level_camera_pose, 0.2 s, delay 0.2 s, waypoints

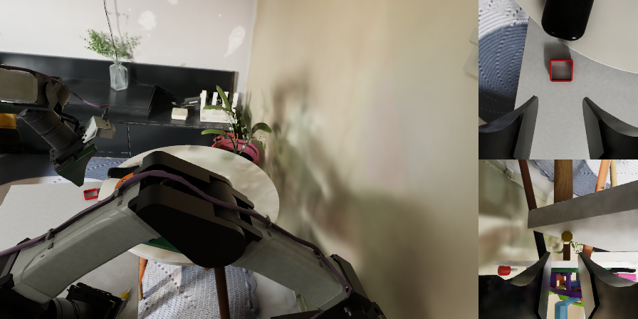R -167 573 364, 18 86 48, -94 1 34, 30. L -345 535 683, 44 87 23, 44 1 -90, 51. Camera 560, 6 55 83, 99 -11 0
R458643341518586548406501534030 L414634421544587523544501410051

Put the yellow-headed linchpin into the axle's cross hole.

R458647343517586548406499535031 L414634421543587522544501410052
